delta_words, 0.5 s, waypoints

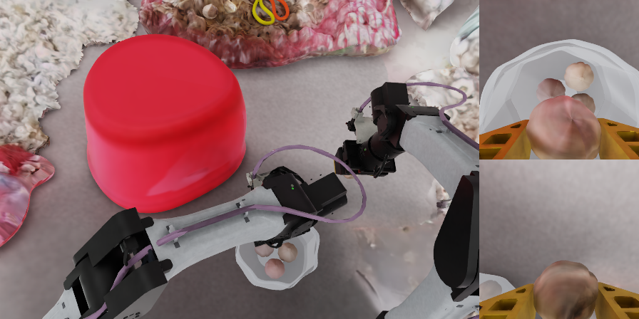R 295 721 381, -10 98 16, 100 9 4, 39. L 114 727 247, 2 97 25, 95 -10 31, 44. Camera 870, 6 88 48, 100 -6 0

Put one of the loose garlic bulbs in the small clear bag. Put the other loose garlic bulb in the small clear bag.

R near 1 tipaway 0 close 5 L right 14 down 46 away 16 tipaway 2 tipright 3 close 5
